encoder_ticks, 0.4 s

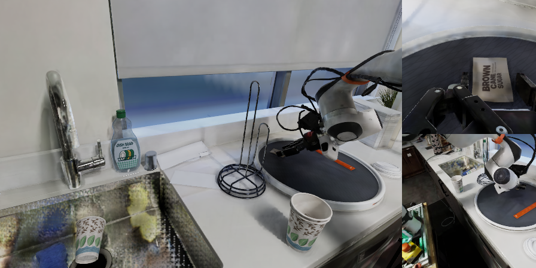R joints -10 41 0 -98 97 152 56, 760 -81 35, 67 36 -65, 47 -88 0, 58. Camera 139 556 477, 83 -36 -42, -37 -93 5
1937,2519,2049,932,3148,3774,2683,58

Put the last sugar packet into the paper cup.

1940,2512,2048,928,3143,3775,2683,6
